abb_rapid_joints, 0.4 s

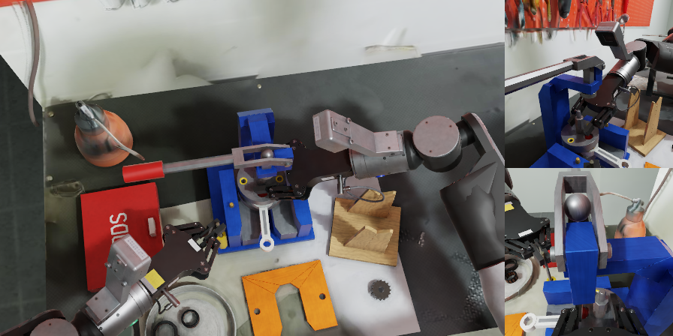R joints 29 31 -25 -81 18 15 71, 464 -40 114, 10 92 -38, 99 -11 -1, 34. L joints -66 67 109 -120 -60 -16 6, 392 39 125, 55 -80 -24, -82 -57 1, 4. Camera 170 21 918, 36 -6 -93, -15 -99 0
T_ROB_R: MoveAbsJ [29.1,31.3,-24.8,-80.9,17.9,15.5,71.3], vmax, fine, tool0;
T_ROB_R: g_MoveTo 34.0;
T_ROB_L: MoveAbsJ [-66.1,67.1,109.2,-120.0,-60.1,-16.1,6.2], vmax, fine, tool0;
T_ROB_L: g_MoveTo 4.2;

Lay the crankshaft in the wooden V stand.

T_ROB_R: MoveAbsJ [32.1,32.8,-28.7,-79.0,20.3,14.2,70.6], vmax, fine, tool0;
T_ROB_R: g_MoveTo 4.4;
T_ROB_L: MoveAbsJ [-66.1,67.1,109.2,-119.9,-60.1,-16.1,6.1], vmax, fine, tool0;
T_ROB_L: g_MoveTo 0.0;
